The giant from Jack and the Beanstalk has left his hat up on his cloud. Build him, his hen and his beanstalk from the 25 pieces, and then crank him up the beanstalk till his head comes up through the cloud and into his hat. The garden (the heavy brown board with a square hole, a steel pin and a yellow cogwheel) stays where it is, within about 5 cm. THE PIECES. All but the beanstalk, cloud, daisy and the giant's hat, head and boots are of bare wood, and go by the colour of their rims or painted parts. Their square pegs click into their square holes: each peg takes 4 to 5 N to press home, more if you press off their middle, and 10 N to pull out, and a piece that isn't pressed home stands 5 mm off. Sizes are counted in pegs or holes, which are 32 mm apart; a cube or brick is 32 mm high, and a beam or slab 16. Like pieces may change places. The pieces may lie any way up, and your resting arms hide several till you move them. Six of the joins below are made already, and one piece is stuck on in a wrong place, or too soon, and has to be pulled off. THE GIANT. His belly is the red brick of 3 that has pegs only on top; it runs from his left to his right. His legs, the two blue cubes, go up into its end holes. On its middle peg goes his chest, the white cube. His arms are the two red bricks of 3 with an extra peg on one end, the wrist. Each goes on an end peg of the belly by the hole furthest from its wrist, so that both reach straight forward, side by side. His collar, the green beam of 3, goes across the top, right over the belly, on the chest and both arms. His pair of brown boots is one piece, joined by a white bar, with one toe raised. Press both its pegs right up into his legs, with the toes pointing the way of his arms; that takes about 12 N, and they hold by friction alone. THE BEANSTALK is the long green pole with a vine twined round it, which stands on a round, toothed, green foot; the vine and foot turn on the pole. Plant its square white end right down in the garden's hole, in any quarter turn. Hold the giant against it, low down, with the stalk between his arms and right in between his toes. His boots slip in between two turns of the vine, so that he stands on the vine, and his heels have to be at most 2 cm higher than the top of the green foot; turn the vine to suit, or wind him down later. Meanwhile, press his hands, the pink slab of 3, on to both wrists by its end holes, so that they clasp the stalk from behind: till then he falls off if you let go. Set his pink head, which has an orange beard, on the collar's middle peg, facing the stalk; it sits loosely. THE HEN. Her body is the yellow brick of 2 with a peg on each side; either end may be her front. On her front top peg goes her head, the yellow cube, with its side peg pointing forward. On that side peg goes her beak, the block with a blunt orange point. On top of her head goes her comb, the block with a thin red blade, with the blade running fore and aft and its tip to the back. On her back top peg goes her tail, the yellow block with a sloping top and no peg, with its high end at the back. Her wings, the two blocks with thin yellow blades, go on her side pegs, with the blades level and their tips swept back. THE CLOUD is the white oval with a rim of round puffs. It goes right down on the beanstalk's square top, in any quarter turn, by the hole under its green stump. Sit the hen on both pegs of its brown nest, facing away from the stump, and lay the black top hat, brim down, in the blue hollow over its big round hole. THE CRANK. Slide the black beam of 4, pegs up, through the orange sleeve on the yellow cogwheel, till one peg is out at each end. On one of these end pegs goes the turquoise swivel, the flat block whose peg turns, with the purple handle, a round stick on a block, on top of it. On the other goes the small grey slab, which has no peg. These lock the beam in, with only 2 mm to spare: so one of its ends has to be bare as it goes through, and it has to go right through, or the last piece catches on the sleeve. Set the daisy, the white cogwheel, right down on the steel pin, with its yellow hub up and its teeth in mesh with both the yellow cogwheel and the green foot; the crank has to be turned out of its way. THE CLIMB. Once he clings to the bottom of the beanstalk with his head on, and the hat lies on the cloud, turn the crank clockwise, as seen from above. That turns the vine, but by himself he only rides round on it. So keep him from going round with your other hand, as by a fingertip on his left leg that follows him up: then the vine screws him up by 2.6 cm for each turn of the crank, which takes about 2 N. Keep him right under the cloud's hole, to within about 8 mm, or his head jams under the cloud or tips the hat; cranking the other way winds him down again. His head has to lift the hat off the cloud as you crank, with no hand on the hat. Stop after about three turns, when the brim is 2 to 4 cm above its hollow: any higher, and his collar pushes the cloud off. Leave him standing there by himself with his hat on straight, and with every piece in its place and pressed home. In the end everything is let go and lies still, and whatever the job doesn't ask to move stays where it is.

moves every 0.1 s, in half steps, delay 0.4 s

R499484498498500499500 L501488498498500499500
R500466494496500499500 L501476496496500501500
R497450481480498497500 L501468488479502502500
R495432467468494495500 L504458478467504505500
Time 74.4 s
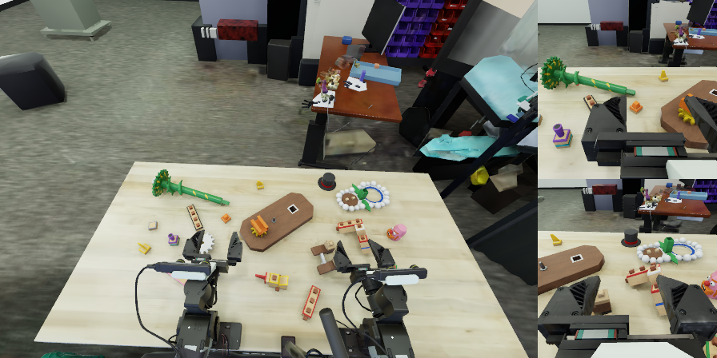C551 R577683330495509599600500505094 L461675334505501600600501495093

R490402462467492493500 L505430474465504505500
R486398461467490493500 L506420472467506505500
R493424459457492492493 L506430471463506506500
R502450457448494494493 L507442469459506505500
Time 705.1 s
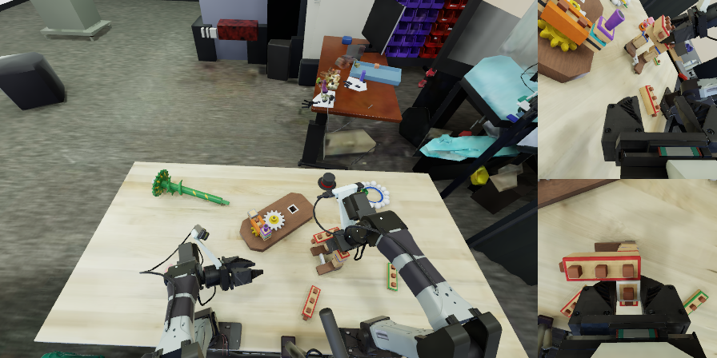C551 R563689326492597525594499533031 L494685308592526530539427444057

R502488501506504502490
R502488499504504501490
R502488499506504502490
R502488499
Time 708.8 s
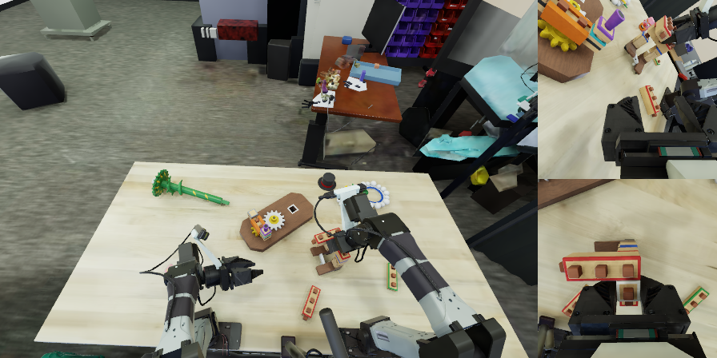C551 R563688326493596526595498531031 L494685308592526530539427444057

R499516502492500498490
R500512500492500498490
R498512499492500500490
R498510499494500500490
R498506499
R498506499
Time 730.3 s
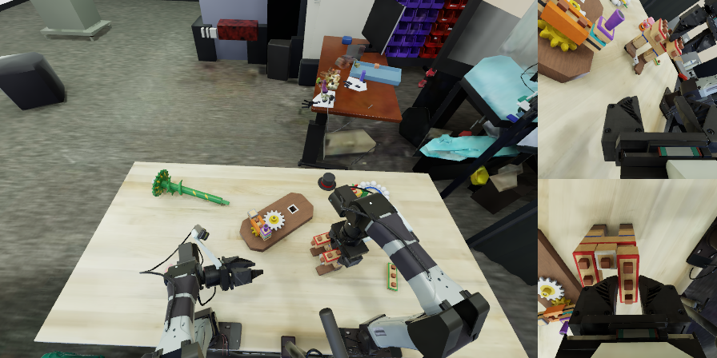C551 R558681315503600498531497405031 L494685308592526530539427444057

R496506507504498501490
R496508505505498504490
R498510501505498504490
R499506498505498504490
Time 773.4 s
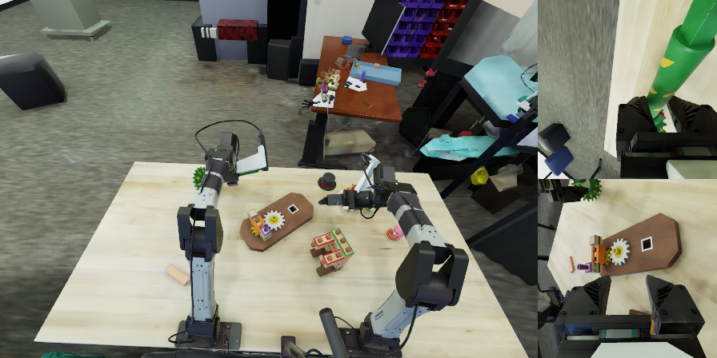C551 R553676362424556533565564540057 L469684404503587550514549414030

R490492499506494510500 L683322439511518410490
R490492499504494509500 L676320429508520411490
R490492499504494509500 L667316424506522412490
R490492499504494509500 L650312424508522419490
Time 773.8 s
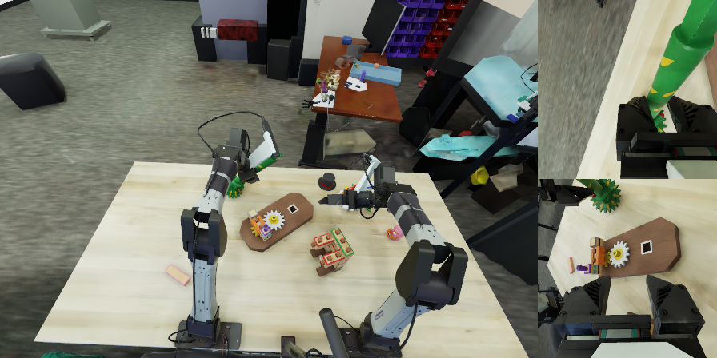C551 R552675363423554534564564543058 L492676400533581548532538413030

R490492499504494509500 L647306414504524418490
R490492499504496509500 L648326396499530423490
R490492499504496509500 L646348387497534431490
R490492499504496509500 L605386415506528450490
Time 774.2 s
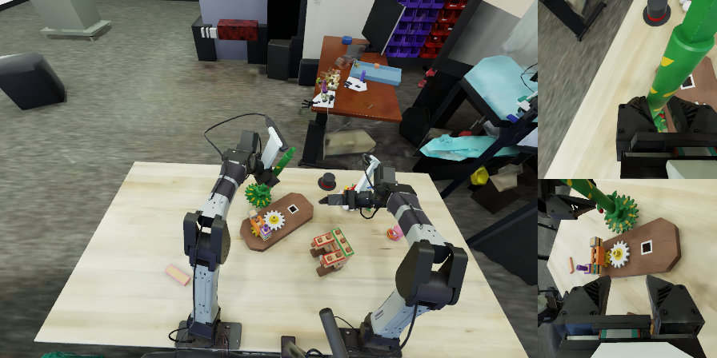C551 R552675363423554534564564543058 L511670393555572542541520411030

R490492497504496509500 L585412420499526452490
R490494497501496511500 L581428417495528457490
R490494497501496511500 L580440416490528462490
R490494497501496511500 L581438419489530464490
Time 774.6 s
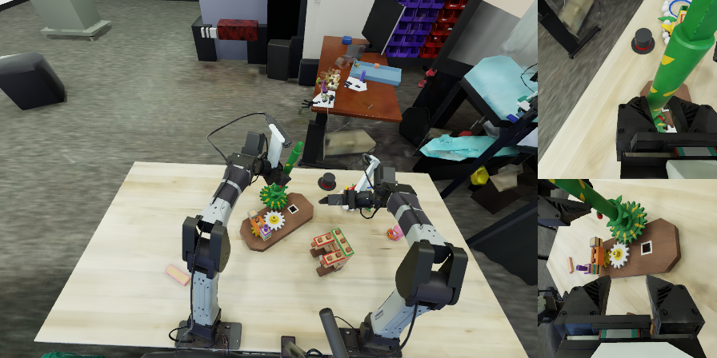C551 R552675364423554534564563544058 L521663388566562541545510411030

R490494497501496511500 L581438417487530463490
R490494497501496511500 L580438416487530465490
R492496498502496509500 L580438416487532465490
R494500498500498506500 L580438416487532465490
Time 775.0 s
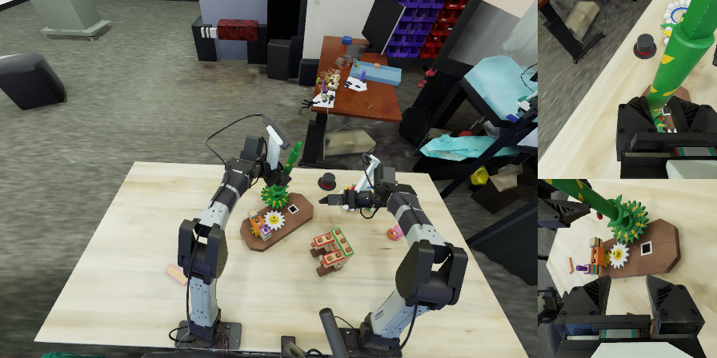C551 R552675364423554534564563544058 L521663388568559544547511413030

L580438416487532465490
L580438416487532465490
L580438416487532465490
L580438416487532465490
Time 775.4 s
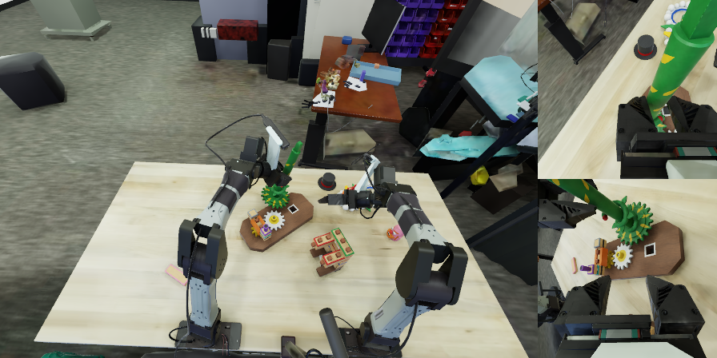C551 R551674364421551534561565545058 L521663388568558545547512413030

L577438418486532467490
L577438418486532467490
L577438418486530467490
L577438418486530467490
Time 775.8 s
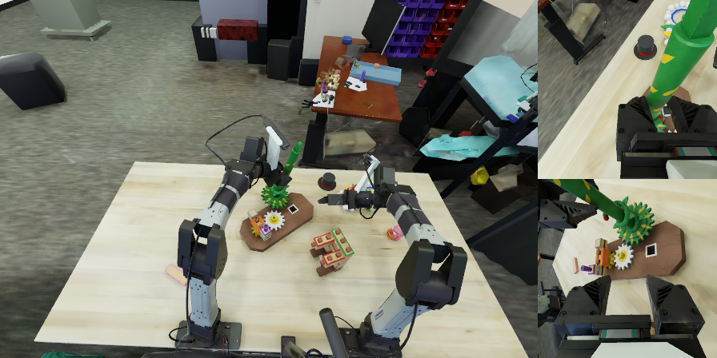C551 R551674363420550533560565546058 L521663388568558545547512413030

R490490497502500492500 L577438418486532467490
R478478496507502483500 L575440417486530467490
R494464507514522450500 L575440417486530467490
R510446517523542417500 L575440417486530467490
R498388514541548420500 L577440418484530467490
R488342513558548435500 L577440420484530467490
R471360513556542455500 L575440419484530467490
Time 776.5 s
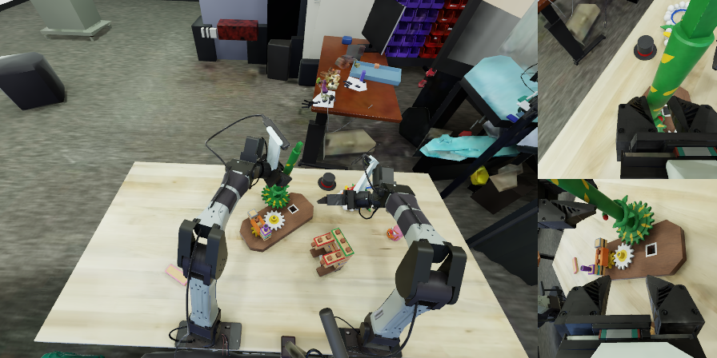C551 R550675363422553533562564544058 L522663388568558545547512413030

R461396512548540468500 L575440419484530467490
R445470503533536472493 L577440420484530467490
R436524499523534471493 L575438419484530467490
R431554481518530472492 L575440419484530467490
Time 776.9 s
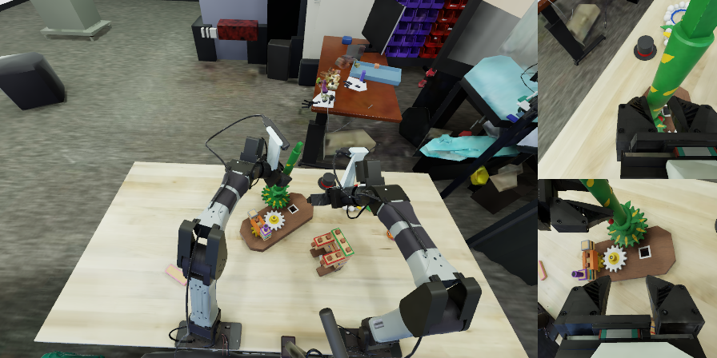C551 R541663360446568550583533545058 L522663388568558545547512413030

R429550472522528475500 L575440419484530467490
R421546455522518481500 L575440419484530467490
R413546438520508487500 L575440419484530467490
R430536445517504492500 L575440419484530467490
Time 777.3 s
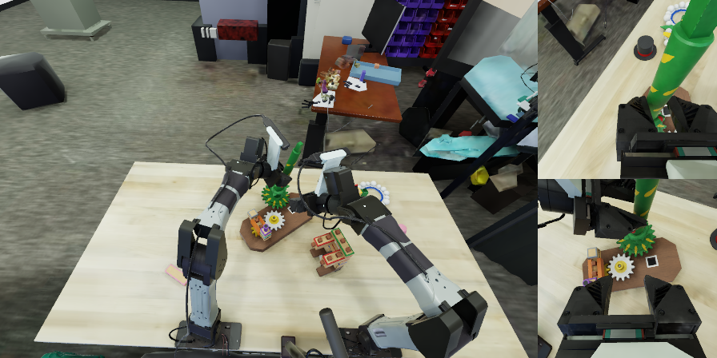C551 R525663355459569559589514544051 L522663388568558545547512413030

R447524458514504496500 L575440419484530467490
R477498494515510500500 L575440419484530467490
R497478518516514502500 L575440419484530467490
R506470529517516505500 L575440419484530467490
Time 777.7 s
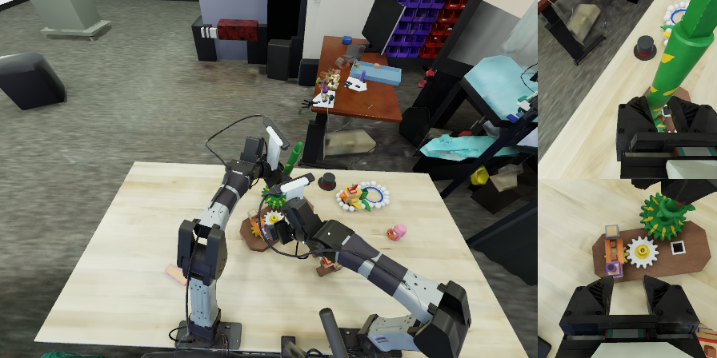C551 R508677339465573558587503549048 L522663388568558545547512413030

R508472529515514504500 L575440419484530467490
R509474527514512502500 L575440419484530467490
R509474526514512502500 L575440419484530467490
R508474523514510502500 L575440419484530467490
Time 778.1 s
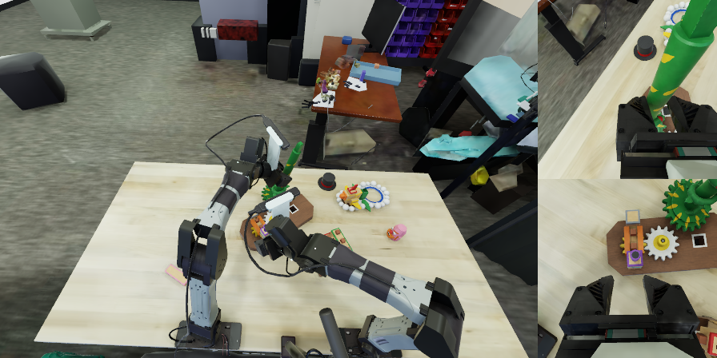C551 R502682333465574557586501551048 L522663388568558545547512413030

R508474523514510502500 L575440419484530467490
R508474523514510502500 L575440419484530467490
R508474523514510502500 L575440419484530467490
R508474523514510502500 L575440419484530467490
R507476521512510501500 L575440419484530467490
R508482515510508501500 L575440419484530467490
R506484510506506502500 L575440419484530467490
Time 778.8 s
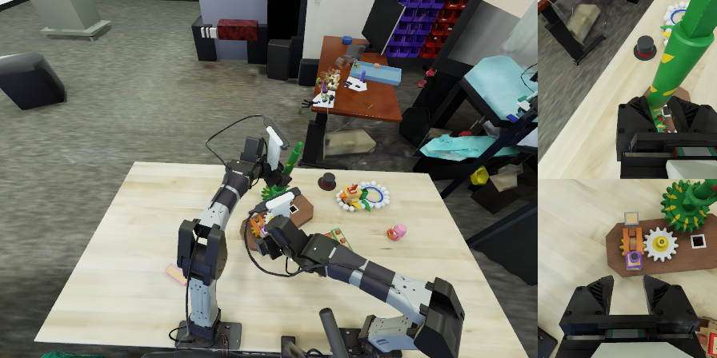C551 R502681333465573558586501550048 L522663388568558545547512413030

R504488507504504501500 L575440419484530467490
R503488503 L575440419484530467490
R503488503 L575440419484530467490
R503488503 L575440419484530467490
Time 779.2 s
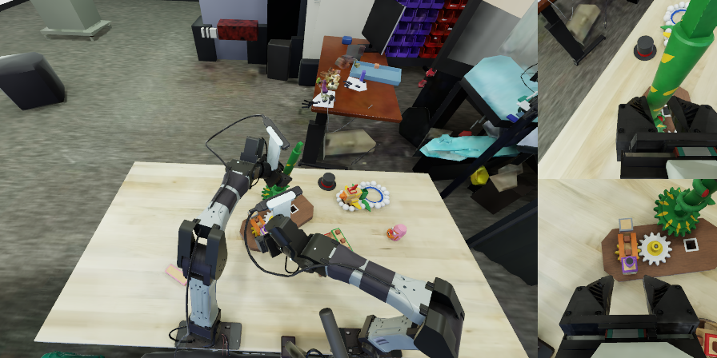C551 R503680336467571562588499548048 L522663388568558545547512413030

R503490503 L575440419484530467490
R501488502 L575440419484530467490
R501490502 L575440419484530467490
R501488502 L575440419484530467490
R503488503 L575440419484530467490
R503488503 L575440419484530467490
R503490503 L575440419484530467490
R500496508 L575440419484530467490
R496502513 L575440419484530467490
R486508521505500504500 L575440419484530467490
R478514527505498504500 L575440419484530467490
R477518529 L575440419484530467490
R483520524 L575440419484530467490
R488516520 L575440419484530467490
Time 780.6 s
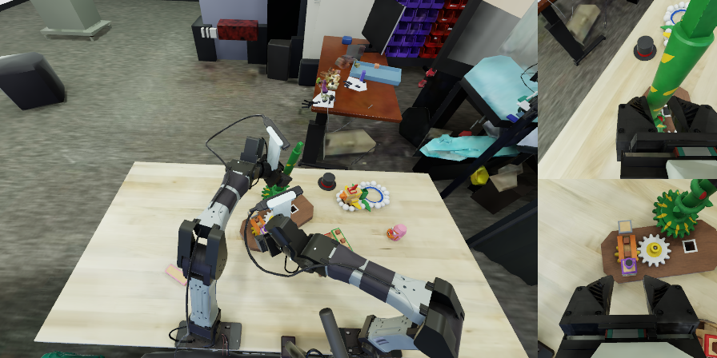C551 R502679336467570563588499547048 L522663388568558545547512413030

R489512516 L575440419484530467490
R492514514501498498500 L575440419484530467490
R493514509 L575440419484530467490
R494518507 L575440419484530467490
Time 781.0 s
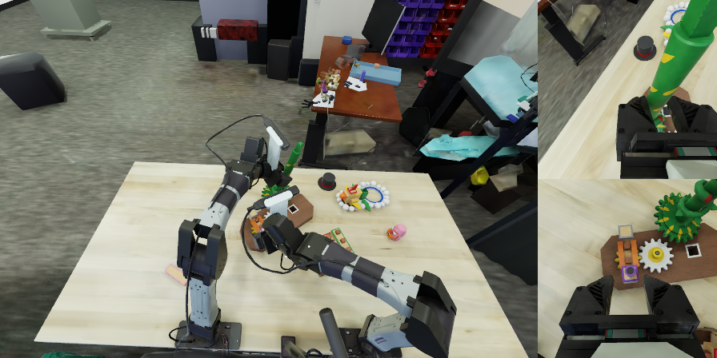C551 R500683340467569564589499546048 L522663388568558545547512413030

R495514509499498498500 L575440419484530467490
R497512510 L575440419484530467490
R498510506 L575440419484530467490
R497506503 L575440419484530467490
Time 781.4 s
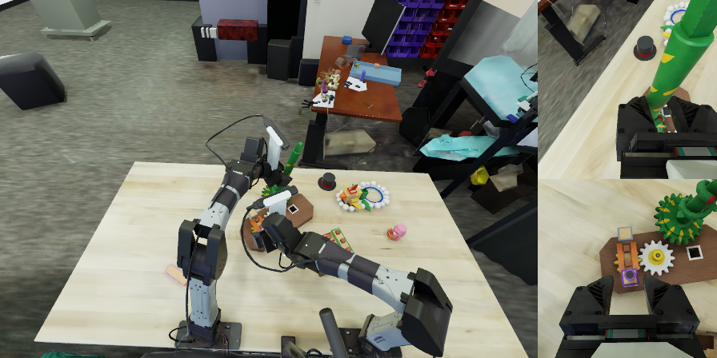C551 R500685341467569565589499546048 L522663388568558545547512413030

R496504501499496498495 L575440419484530467490
R496504501499496498495 L575440419484530467490
R496504501499496498494 L575440419484530467490
R496504501501496498494 L575440419484530467490
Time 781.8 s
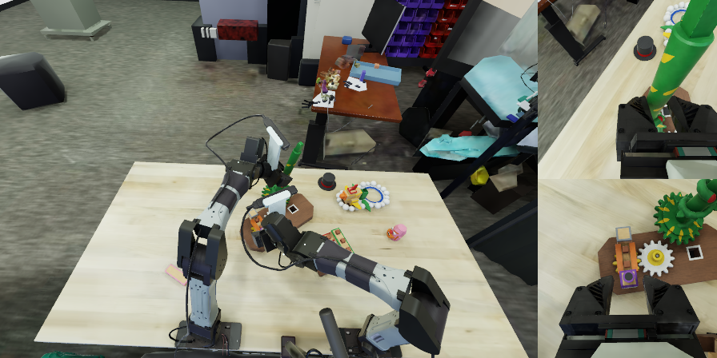C551 R500686342468569565589499545048 L522663388568558545547512413030

R496502501501496498494 L575440419484530467490
R498502501501498498494 L575440419484530467490
R498502501500498500494 L573440419484530467490
R498502501500498500494 L573440419484530467490
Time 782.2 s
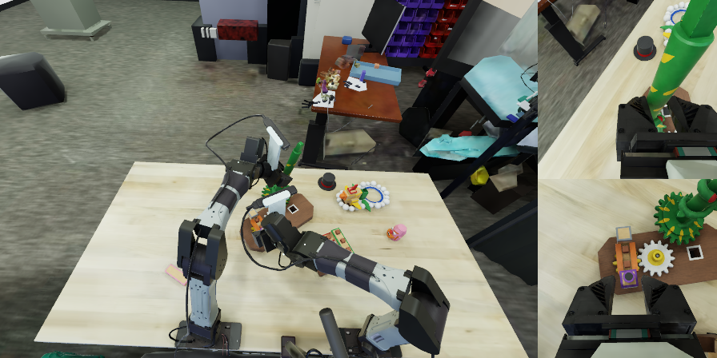C551 R500686342468569565589499546041 L522663388568558545547512413030

R498502501500498500494 L575440419484530467490
R498502501500498500494 L575440419484530467490
R498502501500498500494 L575440419484530467490
R498502501500498500494 L575440419484530467490
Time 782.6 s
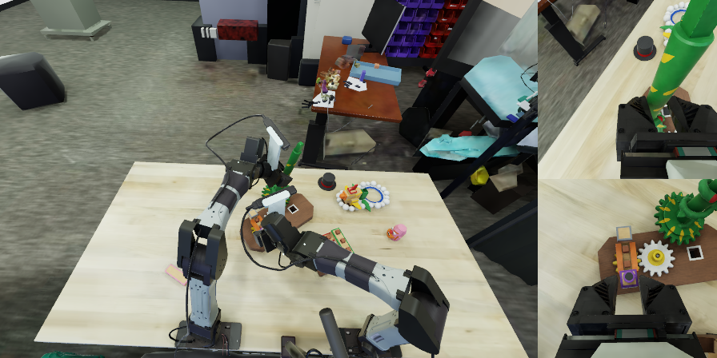C551 R500686342468569564589498546033 L522663388568558545547512413030

R500502500499498498494 L573440419484530467490
R500502500499500498494 L573440419484530467490
R500502500499500498494 L575440419484530467490
R500500500500500500494 L573440419484530467490
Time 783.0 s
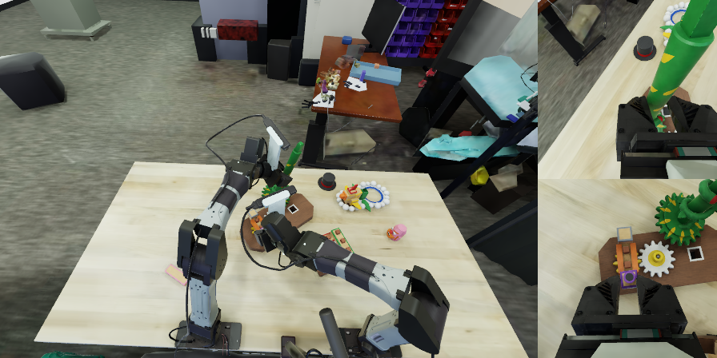C551 R499686342467569564589499546024 L522663388568558545547512413030

R500498500500500500494 L573440419484530467490
R500498500500500500495 L573440419484530467490
R501498498500500500495 L575440419484530467490
R500498500500500500507 L573440419484530467490
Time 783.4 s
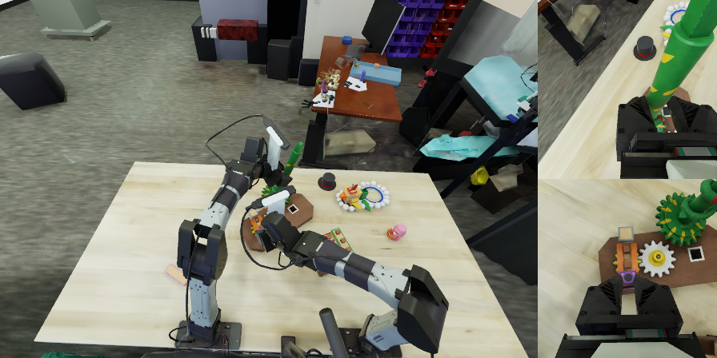C551 R499687343467569564588498547017 L522663388568558545547512413030

L573440419484530467490
L575440419484530467490
L575440419484530467490
L573440419484530467490
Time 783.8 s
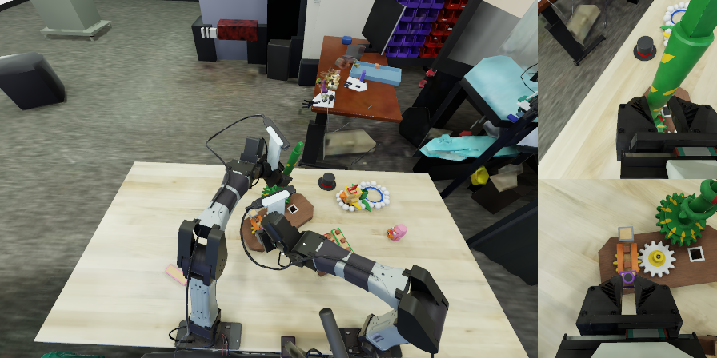C551 R499687343467569564588498547017 L522663388568558545547512413030

L573440419484530467490
L573440419484530467490
L575440419484530467490
R504500501 L573440419484530467490
R508500502 L573440419484530467490
R509500505 L573440419484530467490
R513502504 L573440419484530467490
R513500504 L573440419484530467490
R512500503 L573440419484530467490
R512502503 L573440419484530467490
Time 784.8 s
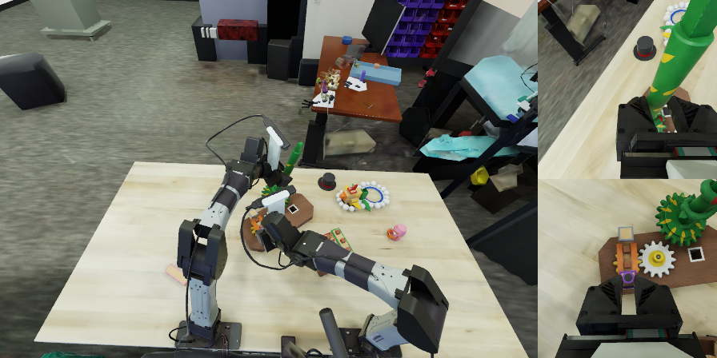C551 R499687343467569564588499547017 L522663388568558545547512413030

R510500503 L573440419484530467490
R510502503 L573440419484530467490
R510500503 L573440419484530467490
R510502503 L573440419484530467490
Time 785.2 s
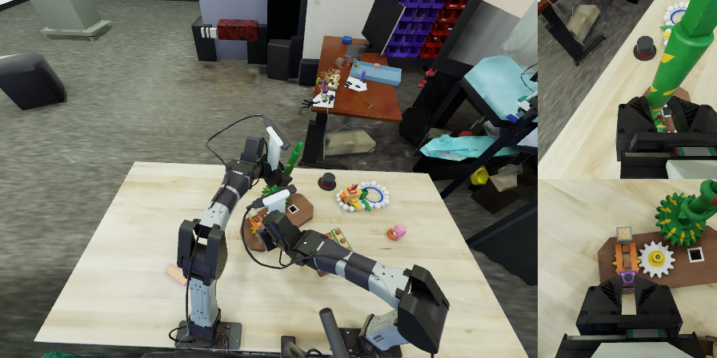C551 R500687343467570564588499548017 L522663388568558545547512413030

R510500503 L573440419484530467490
R508500502 L573440419484530467490
R508500502 L573440419484530467490
R511500505 L573440419484530467490
R513500506 L573440419484530467490
R513500506 L573440419484530467490
R513500504 L573440419484530467490
R510500503 L573440419484530467490
R508500500 L573440419484530467490
R506500500 L573440419484530467490
R506502500 L573440419484530467490
R506500500 L573440419484530467490
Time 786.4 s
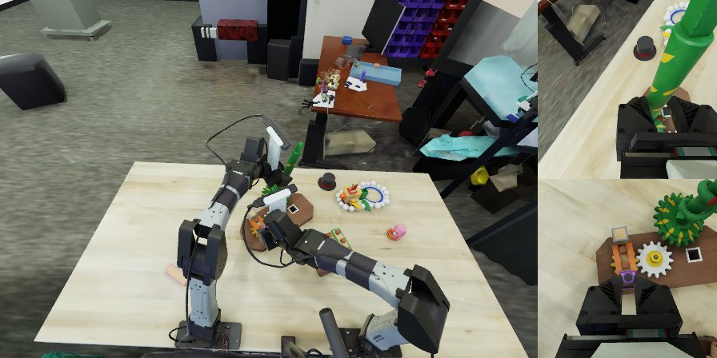C551 R500687344467570564588498547017 L522663388568558545547512413030

R506500500 L573440419484530467490
R502500499500502500514 L573440419484530467490
R500500500500500500508 L573440419484530467490
R500500500500500500523 L573440419484530467490
R500500500500500500517 L573440419484530467490
R505504497499500498511 L573440419484530467490
